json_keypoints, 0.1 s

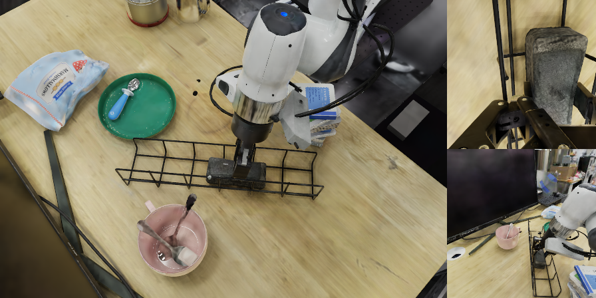R 540 188 41, 32 12 -94, 71 62 32, 47. Camera 774 402 757, -30 -34 -89, -75 66 0
{"arm": {"points": [501.0, 174.5, 153.8, 516.0, 167.5, 30.3, 564.0, 209.5, 52.1]}}

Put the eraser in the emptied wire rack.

{"arm": {"points": [501.0, 174.6, 153.9, 511.4, 163.4, 28.2, 568.6, 213.6, 54.2]}}
